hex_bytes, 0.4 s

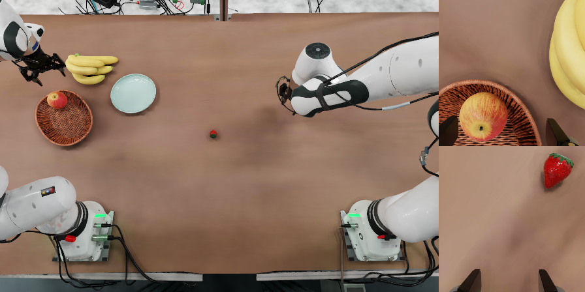R 282 967 526, 2 100 1, 64 0 -77, 60. L -688 902 624, -7 100 -5, 84 8 54, 89. Camera 1024, -1 94 35, 100 1 0

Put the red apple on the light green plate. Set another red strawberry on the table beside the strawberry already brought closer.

AAA8EA7FB7F48139F754A75E6E88637A28079F7014
